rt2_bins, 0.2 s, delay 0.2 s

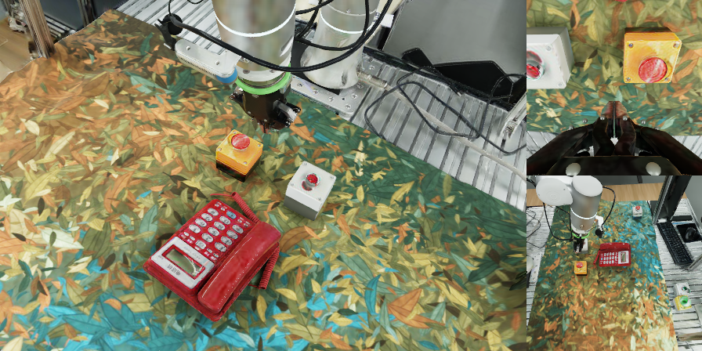R 391 4 160, -30 2 -95, -3 -100 -1, 0. Camera 923 211 777, -56 -20 -80, -48 87 11

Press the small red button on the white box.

0 123 159 116 126 148 130 255
